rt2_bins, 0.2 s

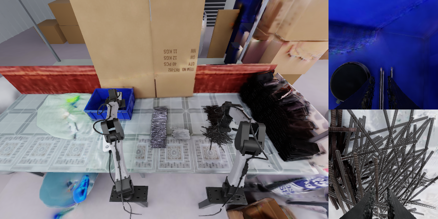R 383 -326 49, -3 -1 -100, -100 2 3, 18. L 641 450 60, 64 8 -76, 14 -99 1, 19. Camera -113 57 877, 65 2 -76, 2 -100 -2

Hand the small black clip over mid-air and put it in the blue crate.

0 128 127 134 125 128 126 204 124 128 146 130 125 128 200
